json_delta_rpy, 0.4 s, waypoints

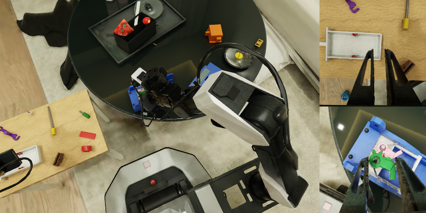R 442 -94 93, 60 32 -74, 47 -88 -1, 31. L 389 355 154, 58 4 -81, 5 -100 -1, 15. Camera 157 -33 742, 31 -13 -94, -39 -92 0

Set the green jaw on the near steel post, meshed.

{"right": {"position": {"x": -1.6, "y": 1.2, "z": -8.7}, "rotation": {"roll": -0.6, "pitch": 0.0, "yaw": -0.5}, "grip": 0.19}, "left": {"position": {"x": -0.1, "y": -0.2, "z": 0.2}, "grip": 0.14}}
